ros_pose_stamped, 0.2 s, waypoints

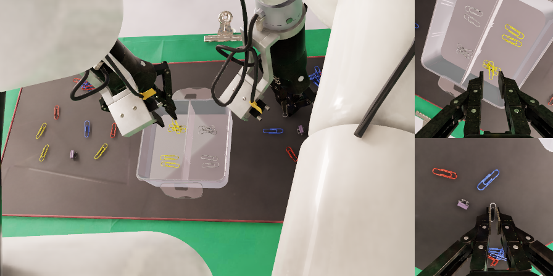R 458 -172 15, 0 0 -100, 71 71 0, 7. L 426 26 60, -1 -23 -97, -40 89 -21, 20. Camera 4 -205 865, 42 18 -89, 5 -98 -17
right_pose: {position: {x: 0.4584, y: -0.1718, z: 0.0153}, orientation: {x: 0.383, y: 0.924, z: 0.000, w: 0.000}}
right_gripper: {position: 0.0069}
left_pose: {position: {x: 0.4265, y: 0.0258, z: 0.0596}, orientation: {x: 0.201, y: -0.972, z: 0.114, w: 0.031}}
left_gripper: {position: 0.0200}

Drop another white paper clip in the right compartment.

right_pose: {position: {x: 0.4592, y: -0.1693, z: 0.0177}, orientation: {x: 0.389, y: 0.921, z: 0.004, w: 0.001}}
right_gripper: {position: 0.0000}
left_pose: {position: {x: 0.4252, y: 0.0495, z: 0.0842}, orientation: {x: 0.157, y: -0.982, z: 0.104, w: 0.020}}
left_gripper: {position: 0.0199}
